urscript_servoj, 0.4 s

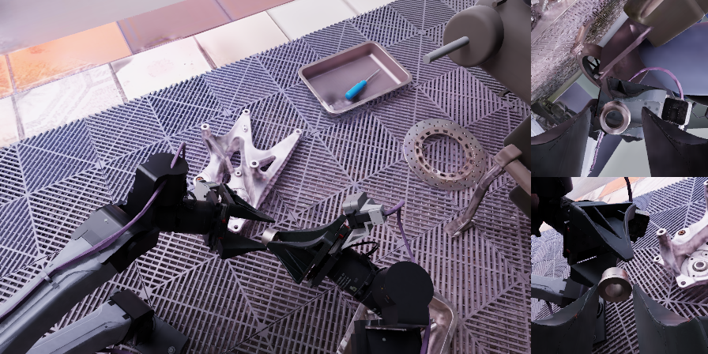R joints 27 75 45 34 -55 36, 243 45 277, 14 99 3, 83 -10 -54, 32. L joints -6 53 46 -27 44 -107, 244 81 265, 52 -75 -40, 72 13 68, 48. Camera 76 -23 804, 43 25 -87, 50 -86 0
servoj([0.4791, 1.3099, 0.7807, 0.5906, -0.9557, 0.6234]) # right
rq_move(162) # right
servoj([-0.1002, 0.9208, 0.7965, -0.4659, 0.7688, -1.8599]) # left
rq_move(114) # left

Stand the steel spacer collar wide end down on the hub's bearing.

servoj([0.4779, 1.3139, 0.7837, 0.5803, -0.9590, 0.6168]) # right
rq_move(255) # right
servoj([-0.1103, 0.9267, 0.7988, -0.4708, 0.7871, -1.8585]) # left
rq_move(115) # left
